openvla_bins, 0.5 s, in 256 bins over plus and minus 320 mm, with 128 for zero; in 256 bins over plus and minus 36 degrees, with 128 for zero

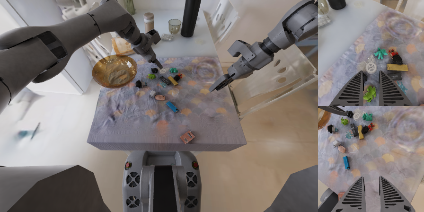R 273 -85 623, -35 45 82, 86 -19 47, 43. L -4 -252 788, 40 19 90, 60 69 -41, 43. Base. Head 0 60. Camera 633, 0 -51 -86

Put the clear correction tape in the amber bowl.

129 128 127 128 128 128 94 128 128 128 128 129 128 93 128 128 128 128 128
